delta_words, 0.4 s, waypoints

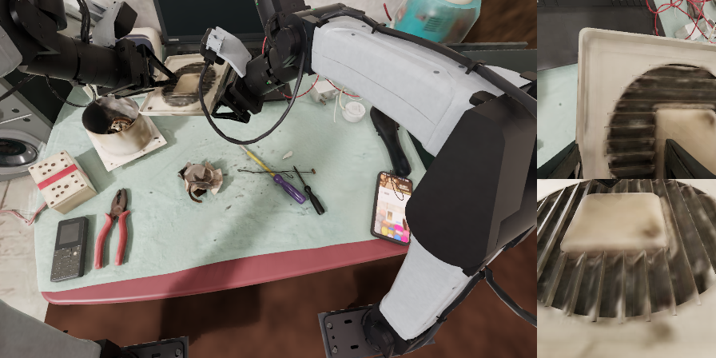R -68 357 361, -72 67 15, 19 -1 98, 75. L -182 333 373, 54 67 51, 83 -51 -21, 50. Camera 533, 6 89 46, 100 -6 0

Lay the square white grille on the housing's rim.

R left 73 up 16 near 7 tipaway 1 tipleft 5 close 1 L left 62 down 14 away 5 tipnear 1 cw 1 close 1
